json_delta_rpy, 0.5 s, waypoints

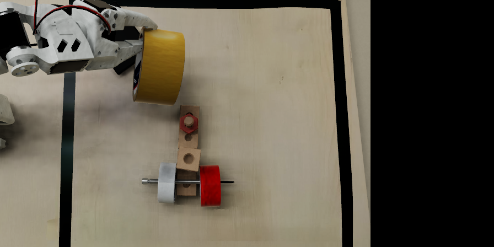R 240 99 121, 71 28 -64, -21 -79 -58, 10. Camera 286 -73 549, -1 14 -99, 100 1 -1

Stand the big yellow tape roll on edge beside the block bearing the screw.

{"arm": {"position": {"x": 24.5, "y": 9.9, "z": -26.7}, "rotation": {"roll": -1.9, "pitch": -9.9, "yaw": 3.9}, "grip": 0.00}}
